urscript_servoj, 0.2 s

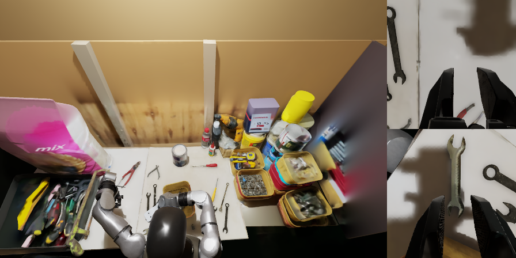R joints -93 -9 88 6 43 34 44, 150 123 73, -32 36 -88, 76 65 -1, 23. L joints -115 73 -133 38 85 -83 35, 206 336 132, -18 -4 -98, -18 98 -1, 21. Camera -50 -61 1051, 66 0 -75, 3 -100 2
servoj([-1.6306, -0.1522, 1.5404, 0.1073, 0.7584, 0.5975, 0.7607]) # right
rq_move(182) # right
servoj([-1.9998, 1.2813, -2.3264, 0.6653, 1.4753, -1.4481, 0.6072]) # left
rq_move(189) # left

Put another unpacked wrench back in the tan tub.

servoj([-1.5951, -0.1431, 1.5371, 0.1102, 0.7646, 0.6017, 0.7234]) # right
rq_move(180) # right
rq_move(191) # left
